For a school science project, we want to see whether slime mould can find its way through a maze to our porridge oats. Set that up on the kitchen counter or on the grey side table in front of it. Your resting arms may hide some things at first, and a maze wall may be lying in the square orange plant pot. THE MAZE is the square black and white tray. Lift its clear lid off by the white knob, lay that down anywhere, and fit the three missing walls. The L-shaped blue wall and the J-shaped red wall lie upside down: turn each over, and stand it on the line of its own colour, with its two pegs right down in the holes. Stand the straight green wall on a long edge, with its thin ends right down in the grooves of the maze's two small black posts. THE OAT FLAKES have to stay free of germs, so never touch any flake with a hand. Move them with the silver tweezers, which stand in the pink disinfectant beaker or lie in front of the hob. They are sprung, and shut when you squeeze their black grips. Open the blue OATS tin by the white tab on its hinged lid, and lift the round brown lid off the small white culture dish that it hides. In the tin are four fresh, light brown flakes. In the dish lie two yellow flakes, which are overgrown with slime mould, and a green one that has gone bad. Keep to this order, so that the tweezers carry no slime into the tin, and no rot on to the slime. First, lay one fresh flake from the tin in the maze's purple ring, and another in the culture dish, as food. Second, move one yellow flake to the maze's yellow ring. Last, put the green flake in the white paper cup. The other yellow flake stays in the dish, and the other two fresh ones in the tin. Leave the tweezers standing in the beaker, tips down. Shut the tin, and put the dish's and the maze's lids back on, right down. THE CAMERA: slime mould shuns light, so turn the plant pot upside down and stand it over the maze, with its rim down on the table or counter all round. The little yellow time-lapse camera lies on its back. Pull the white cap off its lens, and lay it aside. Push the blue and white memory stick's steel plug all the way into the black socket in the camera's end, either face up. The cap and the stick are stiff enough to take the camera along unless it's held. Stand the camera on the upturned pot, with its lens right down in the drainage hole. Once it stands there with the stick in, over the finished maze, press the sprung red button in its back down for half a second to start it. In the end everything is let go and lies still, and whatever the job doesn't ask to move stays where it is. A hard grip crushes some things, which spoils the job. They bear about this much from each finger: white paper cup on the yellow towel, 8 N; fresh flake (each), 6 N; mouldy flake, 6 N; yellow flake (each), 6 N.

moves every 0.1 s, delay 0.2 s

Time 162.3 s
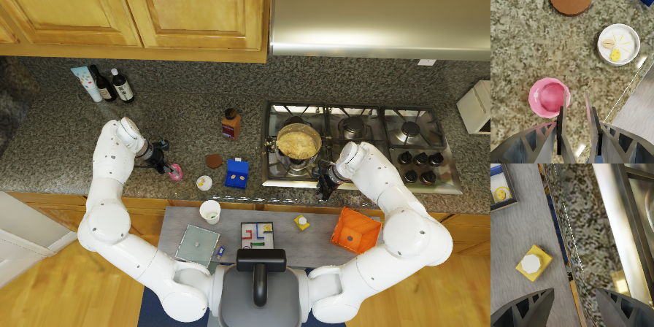C559 R570759377475597508530500595031e596656299 L416754402525595518553502415031e409674311

L492499507500497498500e505501508
L493499506501497499500e505499506
L491499505501497500500
L492499505500497499500
L494499505
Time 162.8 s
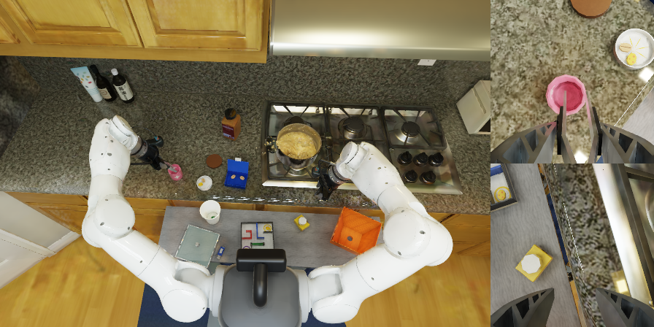C559 R570759377475597508530500595031e596656299 L413754405527594520558501418031e410675314

L495499505500498499500
L498498503
hold
hold
hold
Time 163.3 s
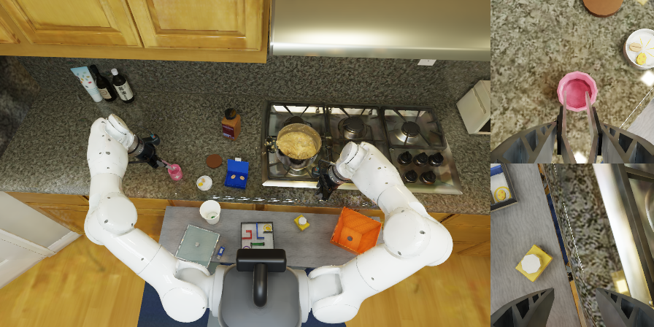C559 R570759377475597508530500595031e596656299 L410754407527594521560500420031e411676316

hold
L502507500
L502515500
L502523499
L501524499
L502521500
L501514500
